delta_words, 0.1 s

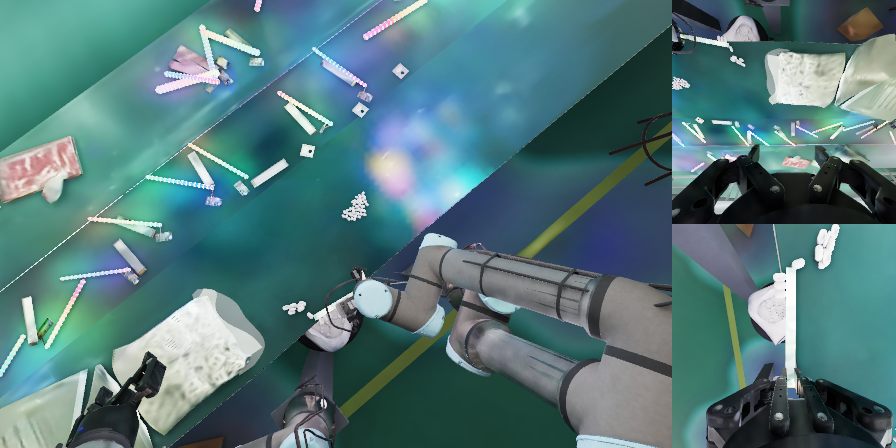R 86 1039 -71, 2 100 2, -51 0 86, 15. L -359 623 -187, -31 87 37, -78 -1 -62, 88. Camera 1059, 0 99 12, 100 0 0

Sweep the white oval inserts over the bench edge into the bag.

R right 5 near 7 tipaway 0 close 15
